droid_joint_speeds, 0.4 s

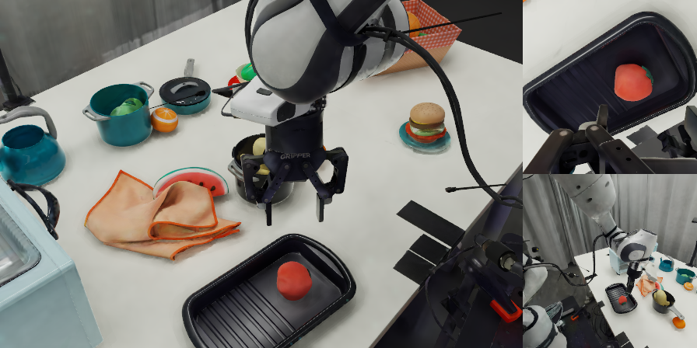R joints -43 10 37 -139 7 137 -141, 440 -11 135, -17 20 -97, -77 -63 0, 69. Camera 200 434 680, 41 -61 -68, -83 -55 0

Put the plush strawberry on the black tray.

[-0.01, 0.00, 0.01, 0.00, 0.00, 0.00, 0.01, 0.22]
